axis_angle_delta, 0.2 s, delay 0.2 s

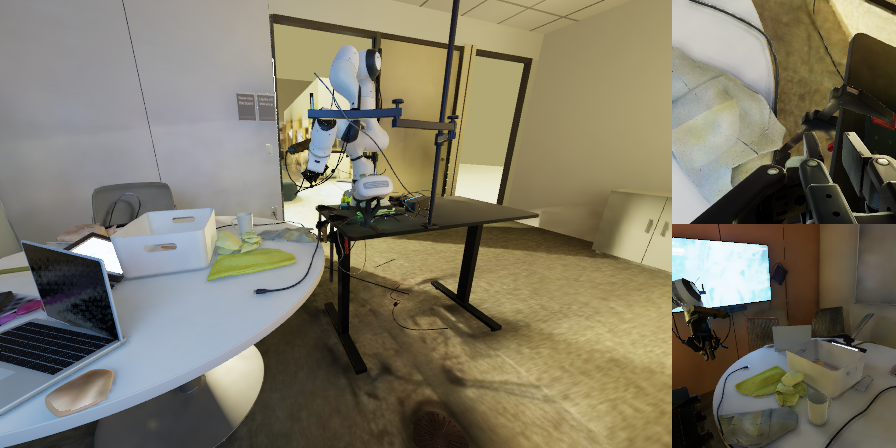R 294 101 304, 2 -73 -68, -91 -29 29, 20. Camera 519 1218 445, -28 -91 -30, -96 29 0

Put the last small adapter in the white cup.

position: -11.3 4.9 7.2; rotation: 0.39 -0.53 0.75 17.6; gripper: 1.9
